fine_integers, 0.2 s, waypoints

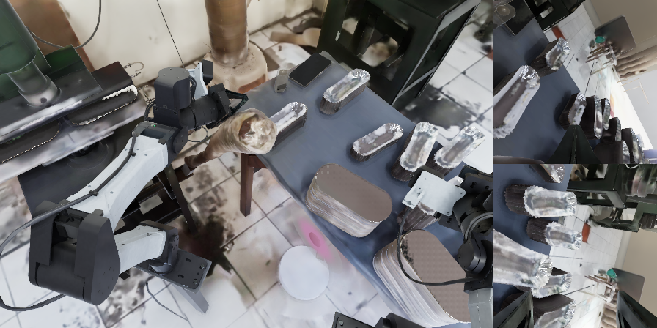R 288 -272 266, 86 -3 -52, 52 -2 86, 59. L 350 195 255, 83 -50 -26, -6 -54 84, 0. Camera -120 1 790, 49 19 -85, 36 -93 0
28798,-27174,26644,16168,15658,8843,5943,35006,19486,25510,19117,4967,10544,0

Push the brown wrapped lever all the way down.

28793,-27139,26629,16194,15672,9022,6014,30514,12004,18799,20049,4158,10541,0
